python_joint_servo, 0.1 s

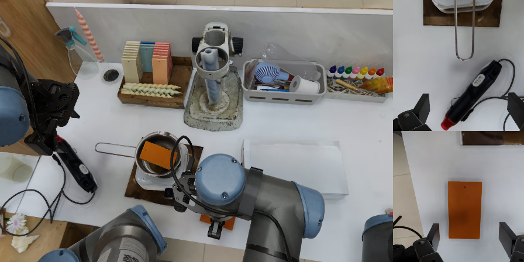R joints -10 -84 -137 -48 90 -4, 193 16 59, 0 1 -100, 99 -12 0, 70. L joints -49 -62 -127 -81 90 130, 303 393 212, 0 -1 -100, -100 0 0, 87. Camera 81 -1 750, 43 15 -89, 15 -99 -9
right.servo_j([-0.178, -1.472, -2.397, -0.838, 1.576, -0.078])
right.gripper.move(0.070)
left.servo_j([-0.861, -1.079, -2.215, -1.421, 1.566, 2.267])
left.gripper.move(0.087)

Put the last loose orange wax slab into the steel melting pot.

right.servo_j([-0.176, -1.486, -2.402, -0.819, 1.575, -0.071])
left.gripper.move(0.088)
